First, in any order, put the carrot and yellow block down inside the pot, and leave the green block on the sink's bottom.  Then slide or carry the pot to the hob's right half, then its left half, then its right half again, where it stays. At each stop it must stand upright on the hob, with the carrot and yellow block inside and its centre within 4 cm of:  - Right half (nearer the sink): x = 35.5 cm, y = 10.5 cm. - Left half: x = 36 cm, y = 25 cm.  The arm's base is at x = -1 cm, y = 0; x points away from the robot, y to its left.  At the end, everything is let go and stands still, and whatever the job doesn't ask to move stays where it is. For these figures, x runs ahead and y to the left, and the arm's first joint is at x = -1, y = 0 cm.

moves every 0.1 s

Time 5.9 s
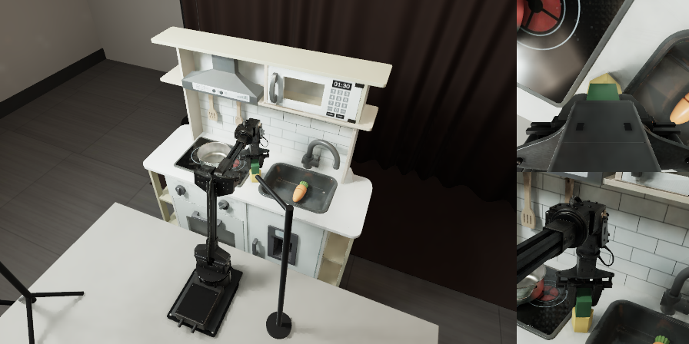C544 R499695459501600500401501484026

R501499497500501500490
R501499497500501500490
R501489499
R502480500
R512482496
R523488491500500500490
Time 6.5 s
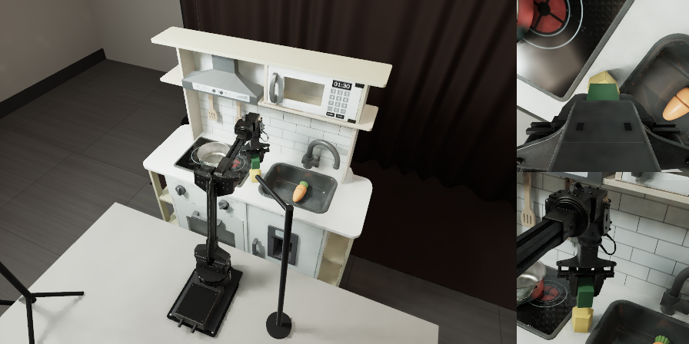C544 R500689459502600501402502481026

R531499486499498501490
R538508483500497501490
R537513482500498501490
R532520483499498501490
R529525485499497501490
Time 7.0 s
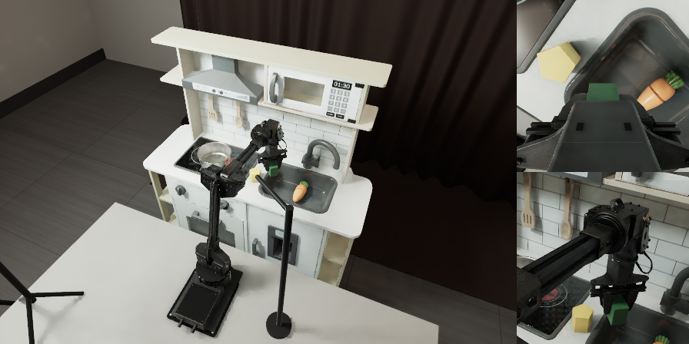C544 R514693453501600501405502469026

R525525487499497501490
R515529490500497501490
R507533493500496500490
R502532495499496501490
R502518496
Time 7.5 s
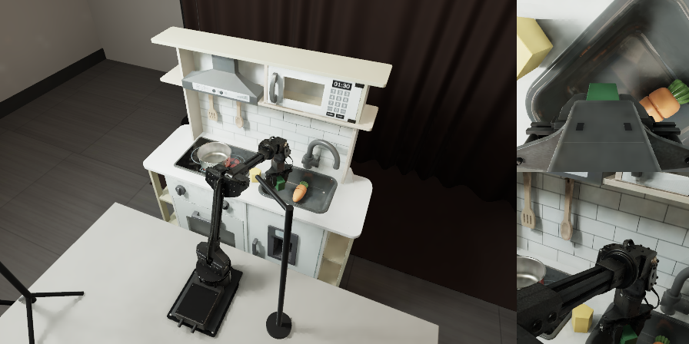C544 R519707451501600501409501459026

R502515496
R502517496
R501518495
R502514496
R502511496
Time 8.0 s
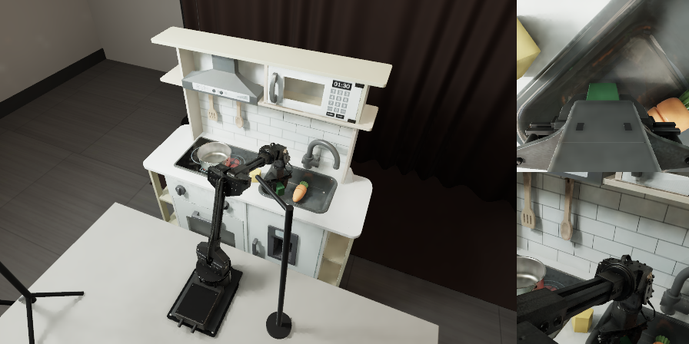C544 R519714451501600501409501459026

R502510496
R502509496
R502509496
R502509496
R502509496
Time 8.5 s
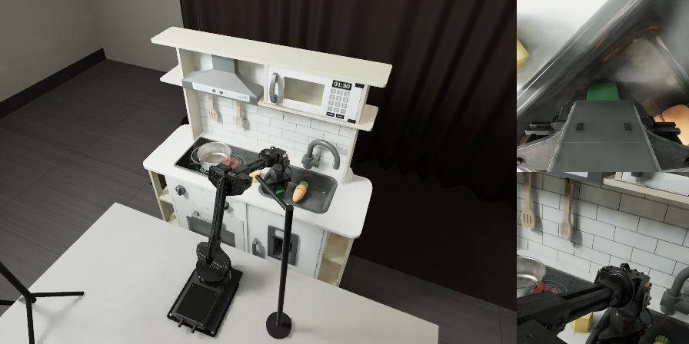C544 R519718451501600501409501459026

R502505496499501500515
R502502496500501500515
R502501497500502501510
R502502496
R502501496
R502501496
R502501496
R502501496
R503500497
R502501496
R502501496
R502501496
R502501496
R503501497
R502501496
R502501496
R502501496
R502501496
R502501496
R502501496
R503500497
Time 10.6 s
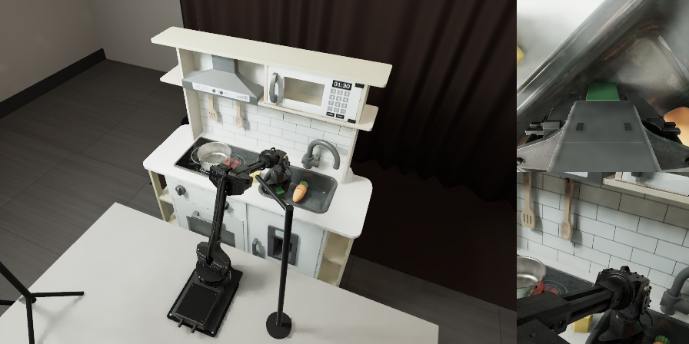C544 R519719451501600501409501459039

R502501497
R501500498
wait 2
R500486499
R501472499500501499500
R505468501501503499500
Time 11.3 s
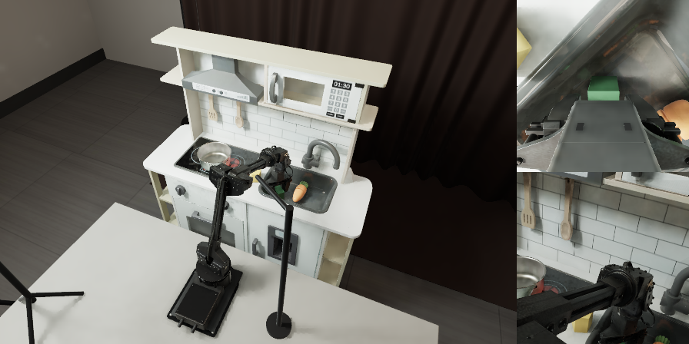C544 R519715450500600499409499459039

R509468502502505498500
R513482501501512499510
R515493501500519500510
R517498501499521500506
R517500501499521500500
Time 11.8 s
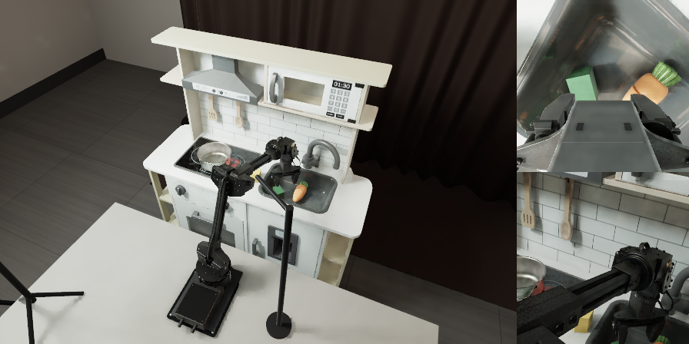C544 R525707451501600501402502479049

R517501501499521500500
R517501501500520500500
R517501501500520500500
R517501500499521500500
R516502501499520500500
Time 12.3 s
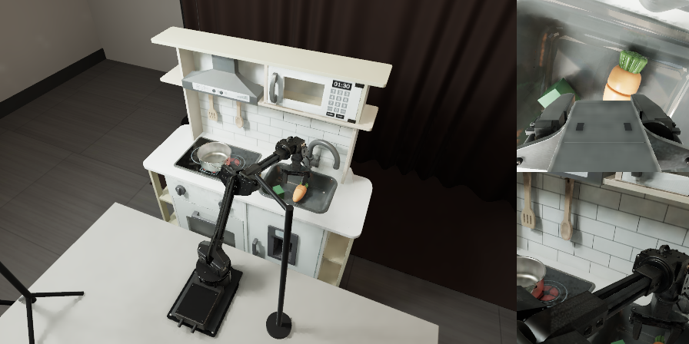C544 R534708452502600501402502518049

R513503500499516500500
R511503499500513500500
R506502499500508500500
R504502500500507500500
R504505501500509500500
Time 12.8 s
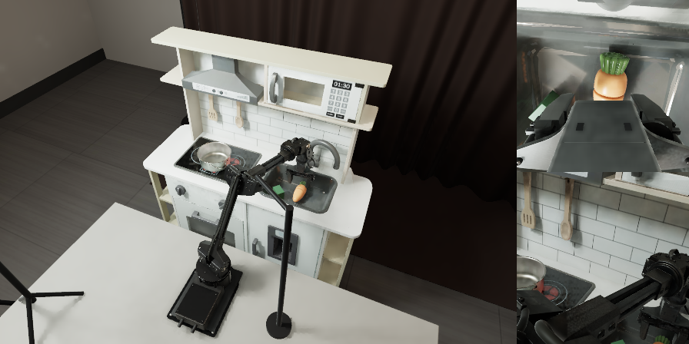C544 R537709452502600500406501534049

R505506500500510499500
R505506500500510499500
R504505500500507500500
R503503500500504500500
R502501500
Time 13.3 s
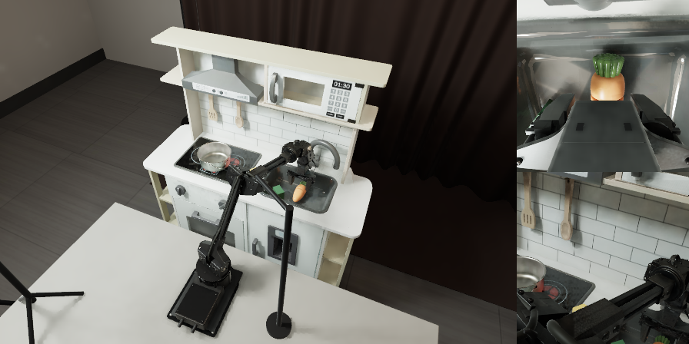C544 R538712452501600499410501544049

hold
hold
hold
hold
hold
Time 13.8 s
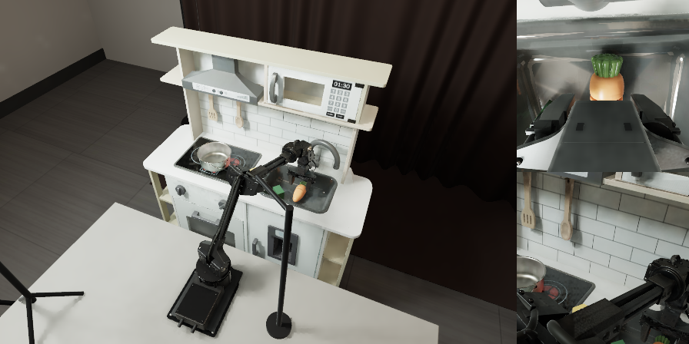C544 R538712452501600499411501545049

hold
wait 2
R500509499
R502518498499499500500
R500521497
R498523497
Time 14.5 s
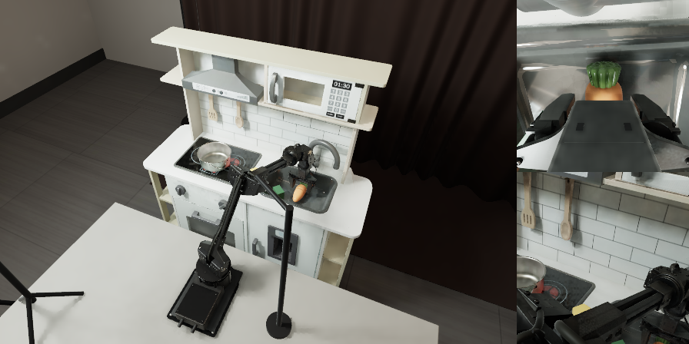C544 R539717452502600501411502546049

R498518498
R499514498
R499508498499499500473
R499504498499499500473
R498503498499499501485
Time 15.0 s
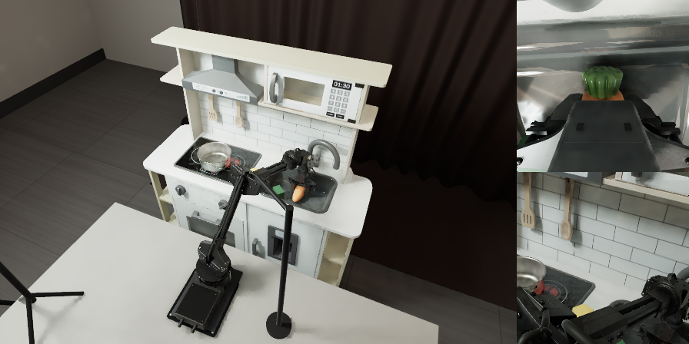C544 R539721452502600500411502546035

R498502498499499501489
R499502498499499500489
R499502498499499500489
R498489499
R498475500
R493462502501500500490
R489454505502501500490
R483454504503508500490
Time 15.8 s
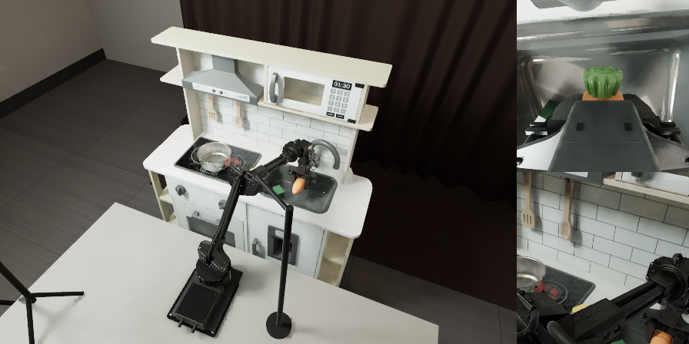C544 R538709451500600500414501551035

R478459504505515501490
R474463504505516502490
R471464505505515501490
R467470507504514501490
R463477508503512502490
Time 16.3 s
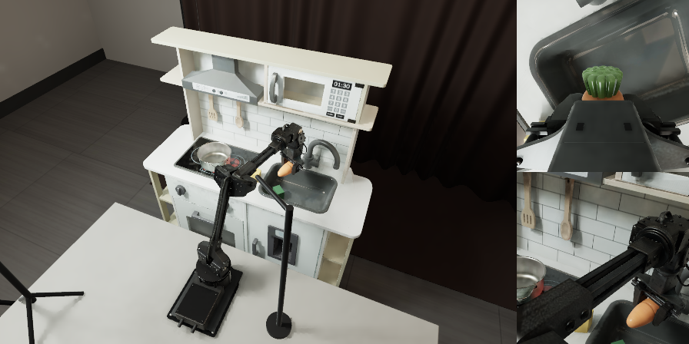C544 R527692453500600508436494576035

R472486506501506502490
R471492507501505502490
R466495511502508501490
R460494515504508501490
R458495515504508501490
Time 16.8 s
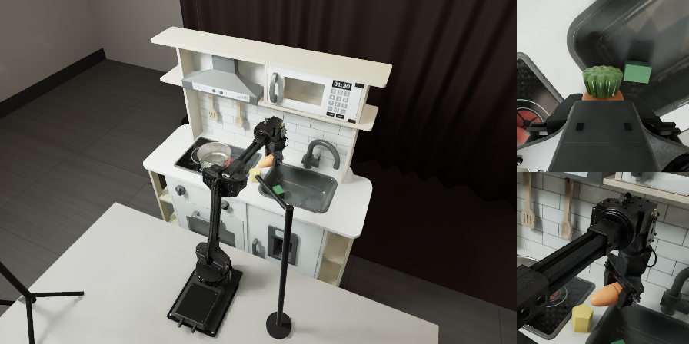C544 R512690457498599511452489587035

R459496514503508500490
R460498513502507500490
R460499513502507500490
R461498513502508500490
R461499512502508500490
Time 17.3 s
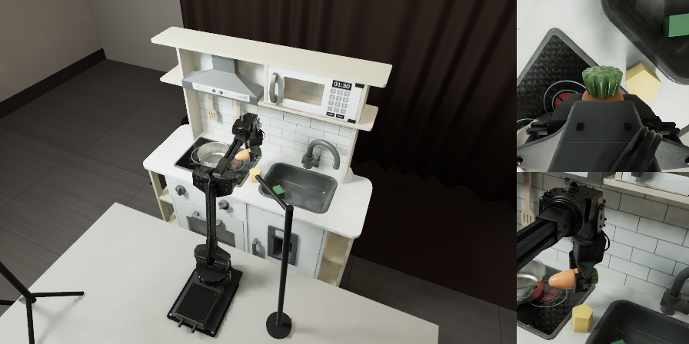C544 R495689464498599516469484594035

R474499507502503500490
R475499508502502500490
R470499511502508500490
R463500514502508500490
R471501509
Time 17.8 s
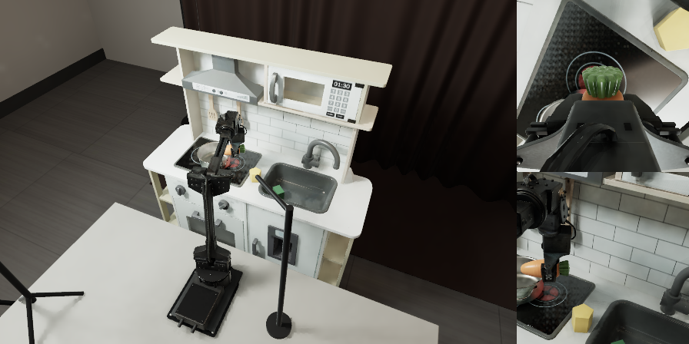C544 R480689469499598520485480597035

R475499508502502499490
R476501509502506499490
R474500509502504500490
R476501507501503500490
R481501506501502499490
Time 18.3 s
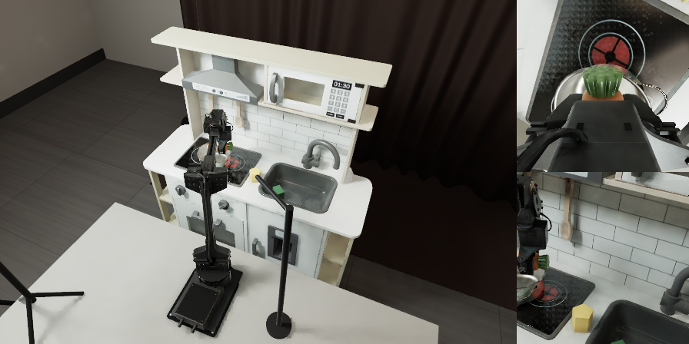C544 R470689473501597523497477597035

R488501504
R490500503500500499490
R490499503500502500490
R490500503
R489501502500500499490
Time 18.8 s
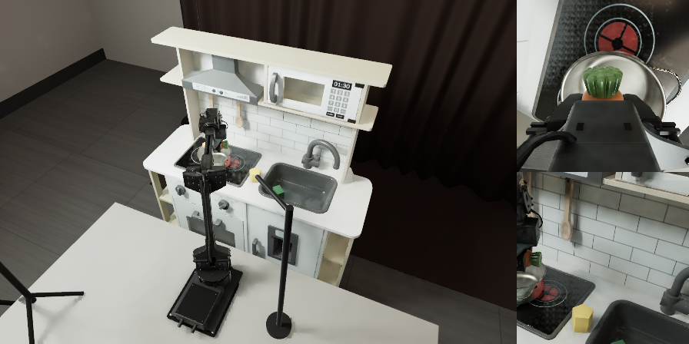C544 R466689475501597524500476597035

R490500502500501499490
R490500502500500499490
R492500501
R495501499
R496500499
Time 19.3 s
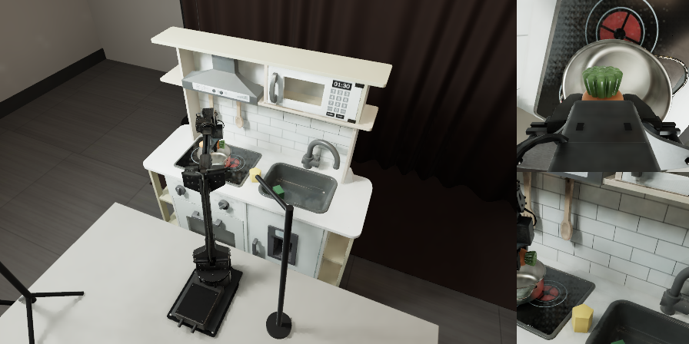C544 R463689476501597525502475597035

R498500499
R497500499
R498500499
R497500499
R498500499
R497500499
R498500499
R498500499
R498500499
R498500499
R498500499
R498500499
R497500499
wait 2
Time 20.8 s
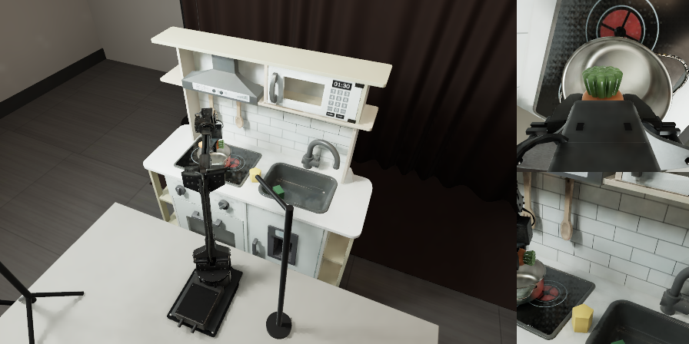C544 R463689476502597525501475597035

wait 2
R502508499500501500490
R504518499499501500490
R504523501
R504522503
R504515502499501500490
